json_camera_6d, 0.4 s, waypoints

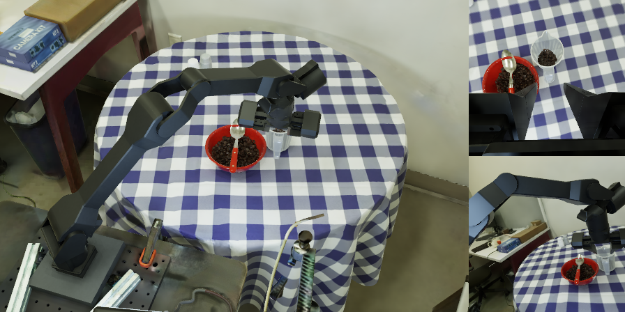R 109 -63 1077, 8 31 95, 98 17 -13, 44. Camera 903, -1 -67 -74
{"arm": {"position": [0.109, -0.063, 1.077], "rotation": [0.202, -0.937, 0.286, 0.977, 0.170, -0.133], "gripper": 0.044}}

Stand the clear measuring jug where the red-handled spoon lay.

{"arm": {"position": [0.108, -0.067, 1.067], "rotation": [0.198, -0.936, 0.290, 0.978, 0.166, -0.129], "gripper": 0.044}}
